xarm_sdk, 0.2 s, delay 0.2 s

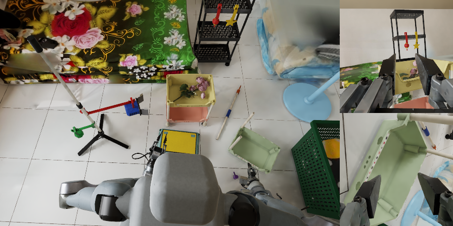R 290 -475 183, 79 -6 -62, 61 20 76, 50. L 375 72 456, 91 -27 33, -25 -96 -8, 25. Camera -48 40 1535, 45 1 -89, 6 -100 2
right.set_servo_cartesian([289.6, -475.2, 182.6, 128.9, 11.0, 94.4])
right.set_gripper_position(416)
left.set_servo_cartesian([375.0, 71.9, 455.7, -14.2, -70.2, 178.6])
left.set_gripper_position(211)

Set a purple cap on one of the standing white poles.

right.set_servo_cartesian([261.6, -451.6, 150.2, 134.9, 22.7, 107.6])
right.set_gripper_position(420)
left.set_gripper_position(215)
